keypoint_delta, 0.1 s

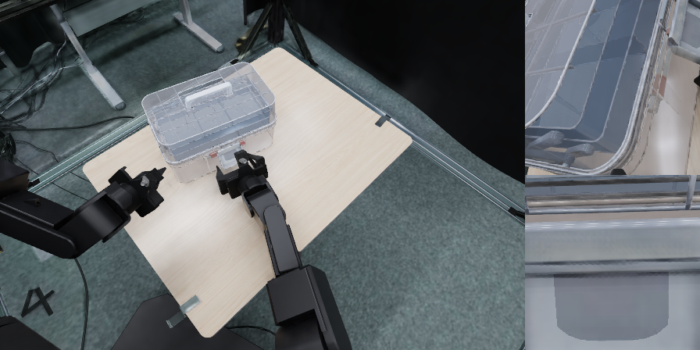R -76 703 447, -45 28 85, 88 1 47, 88. L -222 576 344, 41 38 83, 60 57 -56, 0. Camera 744, 0 86 50, 100 0 0

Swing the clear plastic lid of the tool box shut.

R511475478492494497507492505 L499498503500499500500499500
